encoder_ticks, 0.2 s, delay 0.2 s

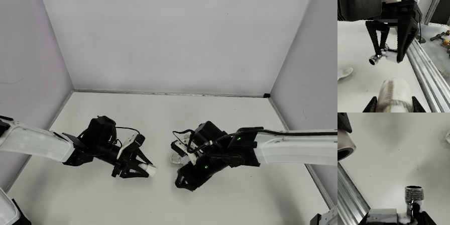R joints 59 92 59 -28 -12 18, 168 -51 113, 8 52 -85, 71 -63 -32, 56. L joints -39 94 37 21 61 21, 181 66 138, -23 -93 -29, -97 18 17, 38. Camera -165 -2 682, 75 1 -66, 3 -100 2
2721,3091,2720,1734,1916,2251,56,1606,3116,2471,2289,2739,2286,38

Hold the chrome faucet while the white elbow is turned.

2628,3040,2769,1561,1640,2010,16,1558,3272,2503,2720,2792,2048,0
